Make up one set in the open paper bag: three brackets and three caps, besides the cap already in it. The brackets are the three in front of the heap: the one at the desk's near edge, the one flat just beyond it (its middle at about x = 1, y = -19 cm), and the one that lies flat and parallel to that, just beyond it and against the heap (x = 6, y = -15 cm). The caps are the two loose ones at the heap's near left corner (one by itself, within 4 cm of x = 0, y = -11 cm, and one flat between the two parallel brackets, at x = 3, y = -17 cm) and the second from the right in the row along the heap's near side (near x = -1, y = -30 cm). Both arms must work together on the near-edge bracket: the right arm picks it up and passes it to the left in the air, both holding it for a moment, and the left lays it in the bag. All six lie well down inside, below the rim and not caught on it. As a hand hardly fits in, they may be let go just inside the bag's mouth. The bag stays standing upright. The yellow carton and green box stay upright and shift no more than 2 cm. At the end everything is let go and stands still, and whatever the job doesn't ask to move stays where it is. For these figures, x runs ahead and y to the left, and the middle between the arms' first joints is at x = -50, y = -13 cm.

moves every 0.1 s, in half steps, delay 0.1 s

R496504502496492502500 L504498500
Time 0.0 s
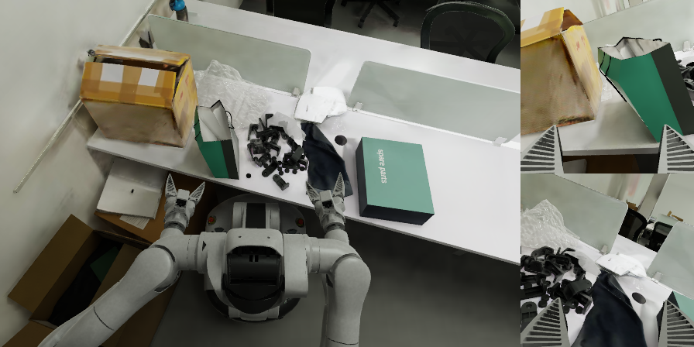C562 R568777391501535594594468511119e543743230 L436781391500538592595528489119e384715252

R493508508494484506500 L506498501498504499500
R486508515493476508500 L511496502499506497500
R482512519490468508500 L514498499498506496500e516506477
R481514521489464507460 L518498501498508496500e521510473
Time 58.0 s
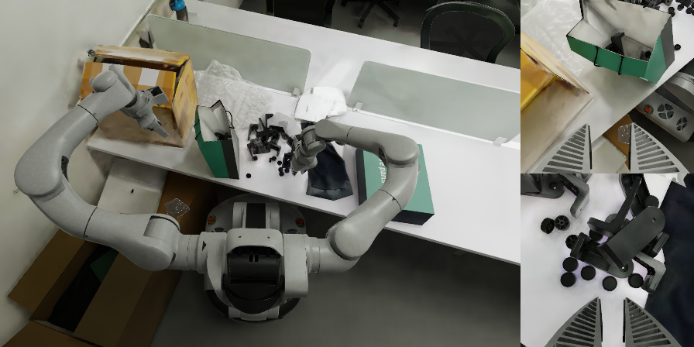C562 R549820418497599514597499525027e608702359 L416749426514596524556512418047e387655327

R497528501
R497520510
R495512513
R495508513
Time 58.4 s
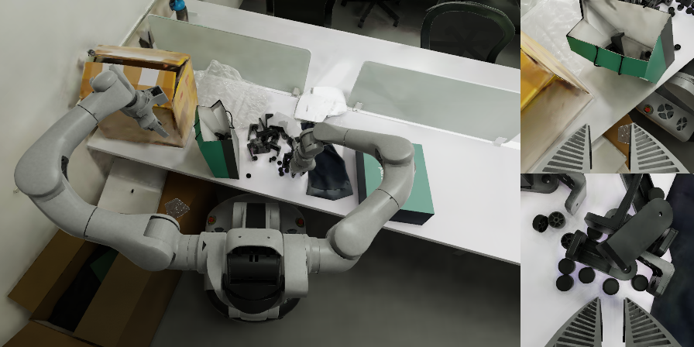C562 R549824419497599513597499524027e607704360 L416749426514596524556512418047e387655327

R495504509
R495500509
R495500513
R495500513
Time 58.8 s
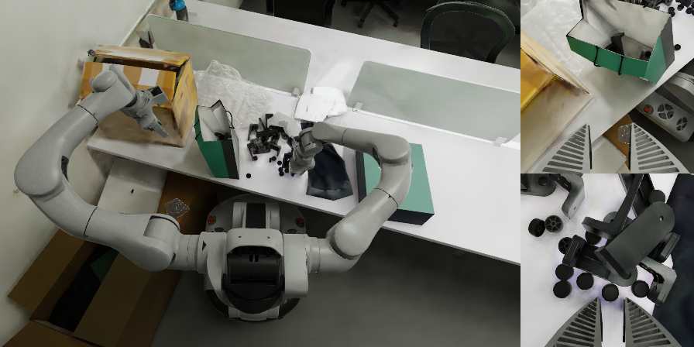C562 R549825421497599514597499524027e605705361 L416749426514596524556512418047e387655327

R494500510
R495500509
R494500506502500501472
R494498506502500501473
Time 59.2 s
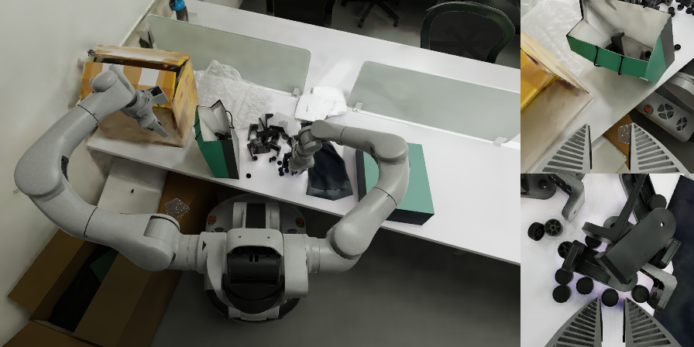C562 R548825422497599513597500524019e604705362 L416749426514596524556512418047e387655327

R499498506502500501482
R500498504502500501482
R500498504502500501482
R498498503
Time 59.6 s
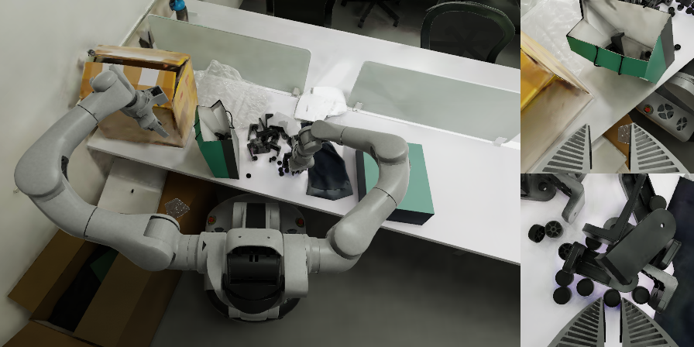C562 R549825423497599514597500524019e604705362 L416749426514596524556512418047e387655327

R497498501
R497498501
hold
hold
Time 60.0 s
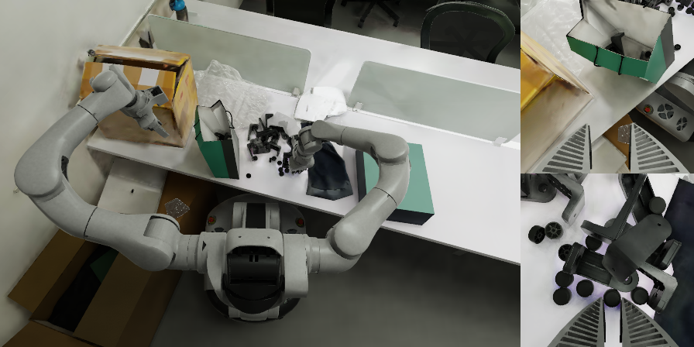C562 R548825423497599514597500524019e605705362 L416749426514596524556512418047e387655327

R492468498
R484438495
R466408494500498500490
R454394492500496500490
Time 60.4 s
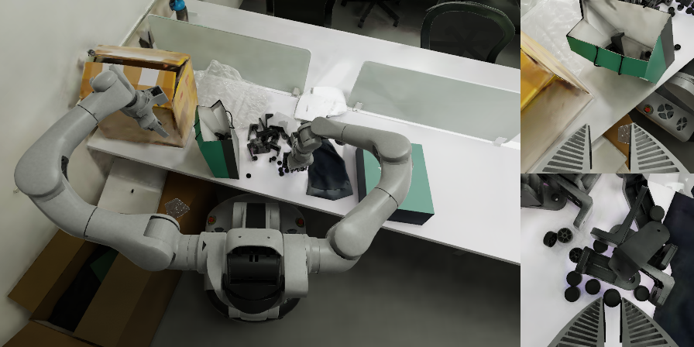C562 R545815422497599514597500524019e604700362 L416749426514596524556512418047e387655327

R439394501505484499490
R433400512508476498490
R426406515508470498490
R423410520510468499490e452438523
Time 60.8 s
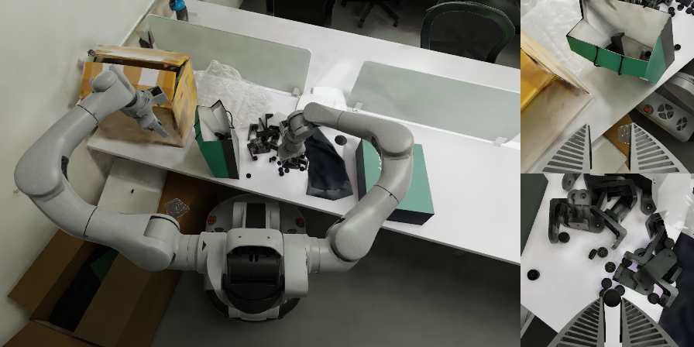C562 R533797423495598518594498535019e600692365 L416749426514596524556512418047e387655327

R422412522510466499490e448440521
R428410528512466495490
R419416527511464497490
R416426525511464497490
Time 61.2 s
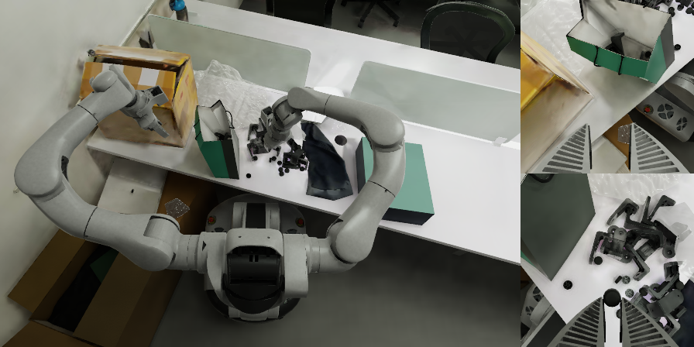C562 R514778429489596524581494558019e589681369 L416749426514596524556512418047e387655327

R428448520511470497490
R436464518508476498490
R440472516506478497490
R461484507504484498490
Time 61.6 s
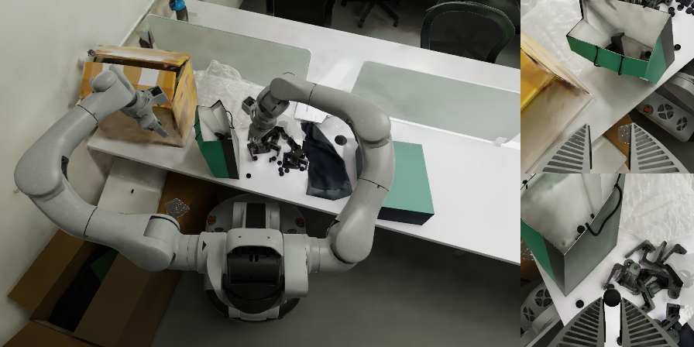C562 R500768434485595529569489572019e578679373 L416749426514596524556512418047e387655327

R459490506504484498490
R447490515504480498490e451492509
R434490515505478499490e440490507
R456492512504486498490
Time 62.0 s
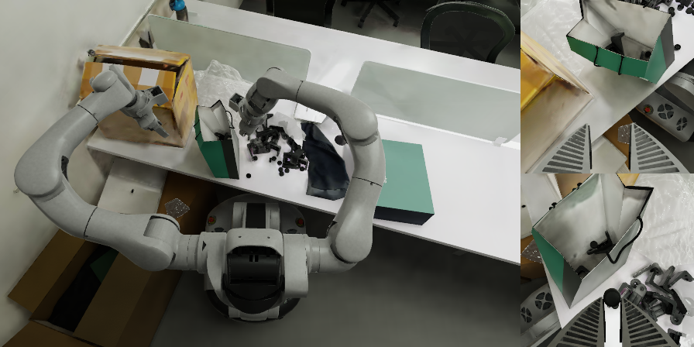C562 R489765437482594530558486580019e569678375 L416749426514596524556512418047e387655327

R455496511504486498490
R443500518506482497490
R434504515505480499490e444494500
R455504506503486499490e461486496
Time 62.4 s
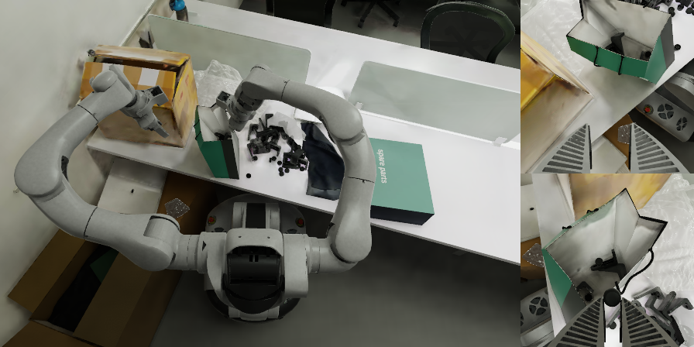C562 R479765440479593531550483585019e561678375 L416749426514596524556512418047e387655327

R452498518505486499490
R441502526507484500490
R430510524507482500490
R454512512504486498490
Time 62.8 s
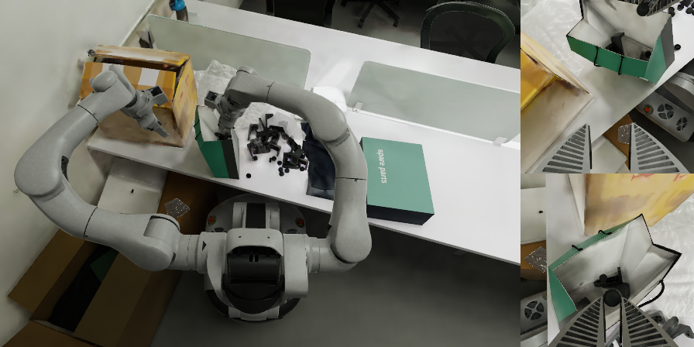C562 R466765445475591532538479590019e552679375 L416749426514596524556512418047e387655327

R463528516503490499490
R466546526503492499490
R464556525503492499490
R473540514
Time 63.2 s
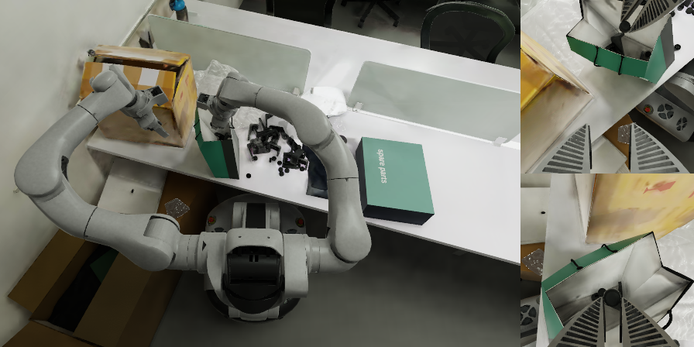C562 R459772449473591533532476592019e544684375 L416749426514596524556512418047e387655327

R484538512
R494540515
R497540512
R498532508
